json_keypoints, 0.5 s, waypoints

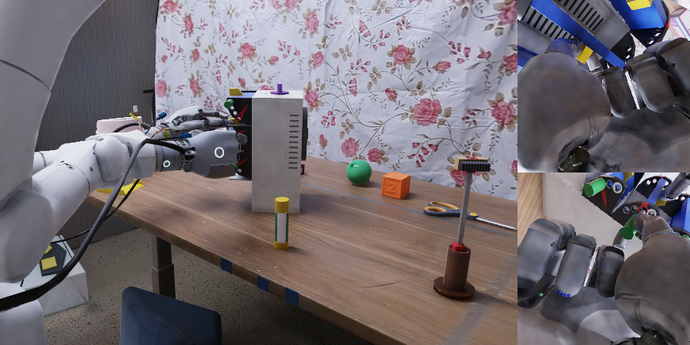R 413 3 184, 74 62 -25, -57 78 26, 12, tips -53 -158 226, -52 -177 226, -25 -142 131, -7 -151 124, 12 -154 121. L 516 82 202, 59 -80 -14, 80 59 -1, 8, tips -49 156 223, -50 173 224, -20 145 129, -1 149 124, 18 154 119. Camera -250 -674 394, 72 63 -28, 66 -75 0
{"right": {"points": [324.4, -72.1, 214.7, 422.1, -9.8, 180.0, 404.1, 15.1, 188.3], "thumb": [-53.2, -157.7, 226.1], "index": [-52.3, -176.9, 226.4], "middle": [-25.4, -142.3, 130.9], "ring": [-7.0, -150.6, 123.7], "little": [12.3, -154.4, 120.8]}, "left": {"points": [445.7, 177.9, 218.5, 527.5, 90.5, 201.9, 504.9, 73.8, 202.3], "thumb": [-49.2, 155.8, 222.6], "index": [-50.0, 172.9, 223.8], "middle": [-20.3, 145.4, 129.0], "ring": [-1.0, 148.7, 123.5], "little": [18.0, 153.6, 118.7]}}

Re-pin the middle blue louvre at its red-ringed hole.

{"right": {"points": [325.5, -77.7, 212.6, 420.2, -10.7, 180.3, 408.8, 4.9, 185.5], "thumb": [-53.3, -157.5, 226.2], "middle": [-25.5, -142.4, 130.7], "ring": [-7.0, -150.6, 123.8]}, "left": {"points": [445.2, 178.9, 203.0, 524.1, 88.1, 197.5, 508.0, 76.3, 197.7]}}
